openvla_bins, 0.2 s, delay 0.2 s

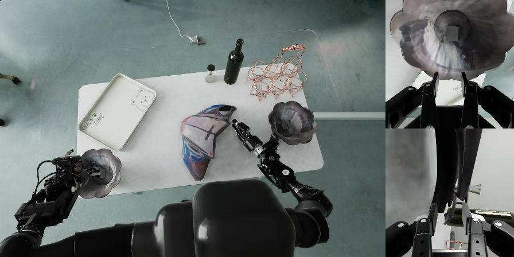R 202 -24 1160, -54 -70 48, -11 -50 -86, 36. L -425 168 1006, -2 -11 99, -100 8 -1, 39. Camera 1166, -1 -31 -95

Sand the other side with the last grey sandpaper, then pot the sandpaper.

130 129 110 128 128 128 105 133 121 120 129 128 128 116
